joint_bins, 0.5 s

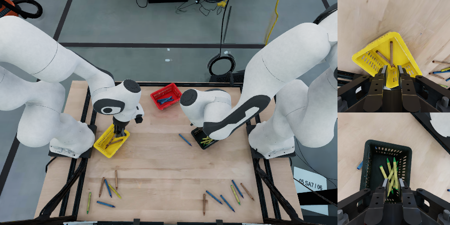R joints 9 -2 -17 -159 0 134 90, 26 -182 108, -4 -37 -93, -76 -59 27, 19. L joints 0 -14 17 -172 -6 134 -50, 17 266 106, -24 37 -90, -91 -41 7, 19. Camera -312 4 1016, 44 1 -90, 1 -100 -1

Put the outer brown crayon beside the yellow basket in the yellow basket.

121 149 115 153 144 112 66 1 105 139 115 138 124 127 141 82
